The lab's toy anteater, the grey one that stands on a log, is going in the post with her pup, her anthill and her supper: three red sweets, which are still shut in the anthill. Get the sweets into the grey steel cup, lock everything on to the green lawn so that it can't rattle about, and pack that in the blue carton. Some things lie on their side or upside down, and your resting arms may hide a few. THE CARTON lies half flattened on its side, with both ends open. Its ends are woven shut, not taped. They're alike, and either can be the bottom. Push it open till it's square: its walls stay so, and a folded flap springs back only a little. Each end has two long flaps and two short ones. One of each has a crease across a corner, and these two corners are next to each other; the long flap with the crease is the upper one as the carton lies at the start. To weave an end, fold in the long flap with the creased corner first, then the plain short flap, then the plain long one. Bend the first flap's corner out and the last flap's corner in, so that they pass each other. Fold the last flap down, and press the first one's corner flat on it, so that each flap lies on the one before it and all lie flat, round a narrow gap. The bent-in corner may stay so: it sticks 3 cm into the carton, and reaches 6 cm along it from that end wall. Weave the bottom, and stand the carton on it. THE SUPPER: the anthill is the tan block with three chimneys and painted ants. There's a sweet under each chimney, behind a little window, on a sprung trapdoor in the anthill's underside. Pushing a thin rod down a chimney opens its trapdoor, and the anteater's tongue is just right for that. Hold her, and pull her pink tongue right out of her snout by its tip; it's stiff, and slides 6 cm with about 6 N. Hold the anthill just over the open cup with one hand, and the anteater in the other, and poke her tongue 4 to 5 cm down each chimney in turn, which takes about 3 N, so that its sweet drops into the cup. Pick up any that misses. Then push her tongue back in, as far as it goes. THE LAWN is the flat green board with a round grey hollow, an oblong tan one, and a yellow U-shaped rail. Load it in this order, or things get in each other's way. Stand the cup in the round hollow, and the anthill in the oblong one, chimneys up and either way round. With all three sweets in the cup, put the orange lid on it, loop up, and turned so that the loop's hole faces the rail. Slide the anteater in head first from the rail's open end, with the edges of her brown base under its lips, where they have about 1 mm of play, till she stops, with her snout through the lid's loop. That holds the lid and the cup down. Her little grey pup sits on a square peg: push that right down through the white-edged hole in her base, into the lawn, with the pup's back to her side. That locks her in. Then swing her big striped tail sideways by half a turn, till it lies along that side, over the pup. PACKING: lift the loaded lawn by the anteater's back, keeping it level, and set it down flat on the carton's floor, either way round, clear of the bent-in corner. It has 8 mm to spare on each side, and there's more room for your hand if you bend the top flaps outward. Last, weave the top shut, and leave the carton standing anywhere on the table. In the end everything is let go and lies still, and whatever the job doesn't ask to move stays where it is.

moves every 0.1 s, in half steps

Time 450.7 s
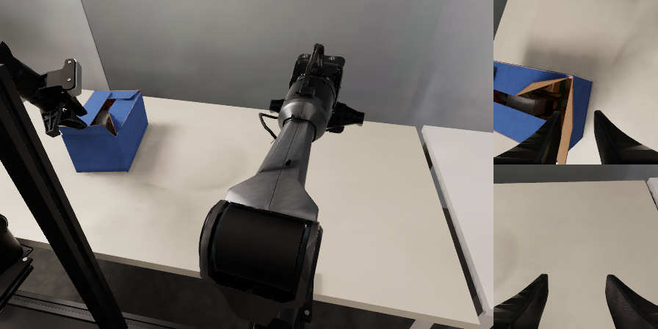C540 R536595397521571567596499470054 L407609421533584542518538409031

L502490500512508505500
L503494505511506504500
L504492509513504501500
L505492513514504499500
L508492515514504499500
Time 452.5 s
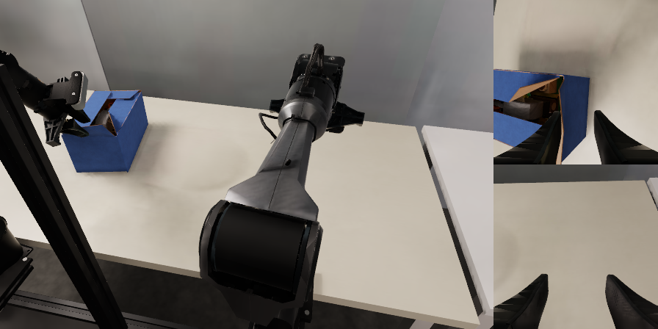C540 R536595397521571567596499470054 L407614420530585543508542410031

L503478512507498494500
L513484528502494491500
L518492541496490491500
L521490546496488491500
L521484546498488490500
L518486539502490489500
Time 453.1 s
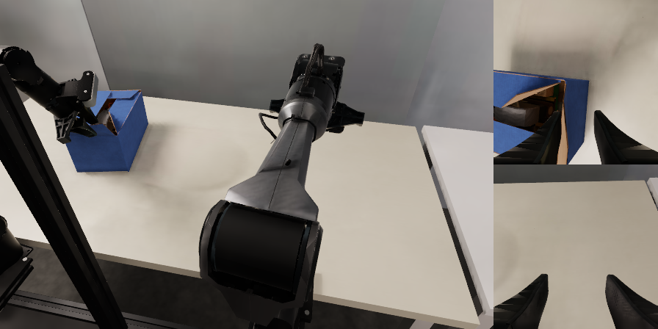C540 R536595397521571567596499470054 L410617424529588537511536407031

L514490532506492490500
L513486528508494490500
L510486526510494491500
L510490524508494492500
L510492524508494492500
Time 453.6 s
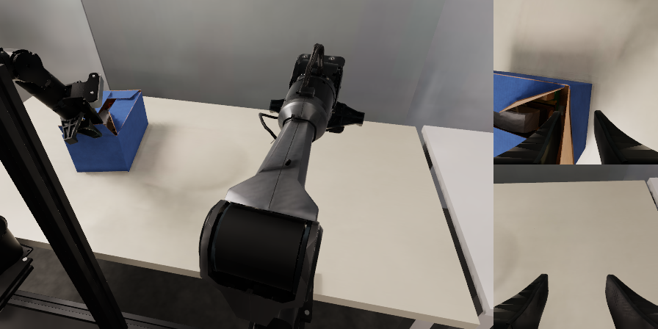C540 R536595397521571567596499470054 L411620427529588537512535407031

L509488522506494492500
L507484519506494492500
L506480515508496492500
L506476515508496492500
L506476515508496492500
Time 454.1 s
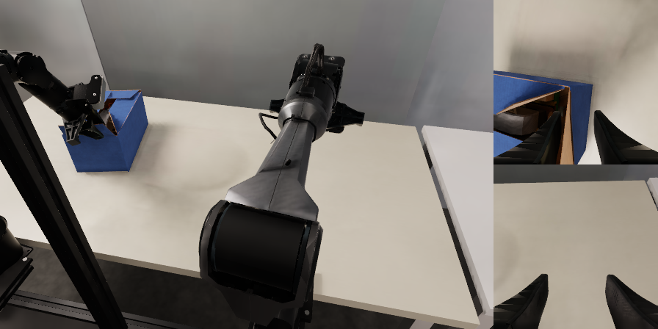C540 R536595397521571567596499470054 L411621428529588537513535407031

L506476515508496492500
L506476515508496492500
L506476515508496492500
L506476515508496492500
L506476515508496492500
L505478513507496494500
L502480510505498497500
L501484506
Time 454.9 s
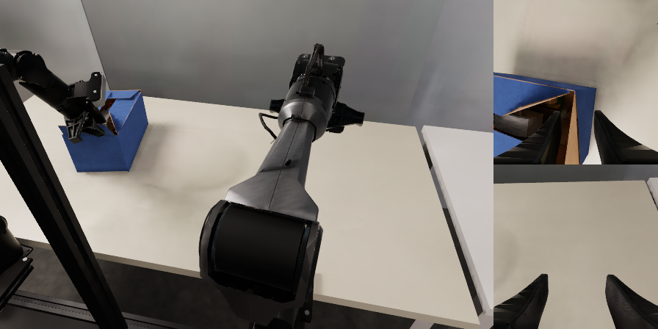C540 R536595397521571567596499470054 L412619429530587539514536408031

L501488504
L499490504
L499490504
L499490504
L499490502
L499490504
L501490504
L499490504
L499490504
L499490502
L499490502
L501490504503498497469
L501490504503498497469
L499490502503498497484
